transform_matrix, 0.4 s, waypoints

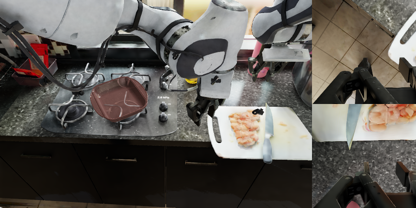R 605 -350 153, 1 0 -100, -1 100 0, 46. L 345 -100 204, 4 1 -100, 61 -79 2, 52. Camera -103 0 713, 70 7 -71, 7 -100 -3
right matrix: -1.000 -0.014 0.007 0.605 -0.014 1.000 -0.005 -0.350 -0.007 -0.005 -1.000 0.153; gripper: 0.046
left matrix: 0.787 0.615 0.042 0.345 0.615 -0.788 0.010 -0.100 0.040 0.018 -0.999 0.204; gripper: 0.052

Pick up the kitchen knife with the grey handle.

right matrix: -1.000 -0.014 0.002 0.604 -0.014 1.000 -0.004 -0.359 -0.002 -0.004 -1.000 0.240
left matrix: 0.919 0.382 0.098 0.347 0.383 -0.924 0.006 -0.174 0.092 0.032 -0.995 0.174
